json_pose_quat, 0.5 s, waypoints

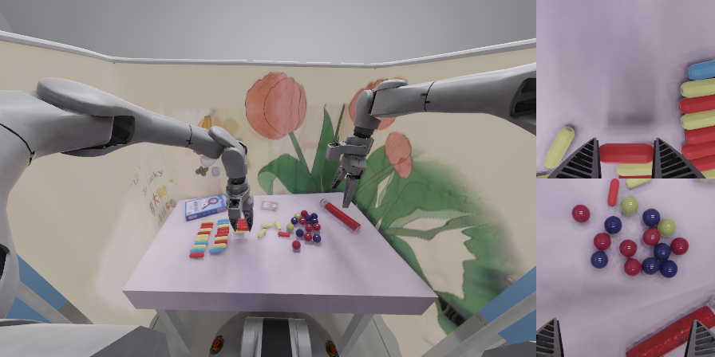R 431 -245 205, 0 8 -100, 100 0 0, 119. L 387 144 58, 6 0 -100, -1 100 0, 50. Base. Camera -122 25 579, 88 2 -48, 3 -100 1
{"right": {"position": [0.431, -0.245, 0.205], "rotation": [0.030, -0.707, -0.706, -0.030], "gripper": 0.119}, "left": {"position": [0.387, 0.144, 0.058], "rotation": [0.031, -0.003, 1.000, 0.001], "gripper": 0.050}, "base": [0.000, 0.000, 0.000]}

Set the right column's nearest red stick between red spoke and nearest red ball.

{"right": {"rotation": [0.029, -0.707, -0.706, -0.030]}, "left": {"position": [0.359, 0.005, 0.070], "rotation": [0.035, 0.148, 0.988, -0.008], "gripper": 0.045}}
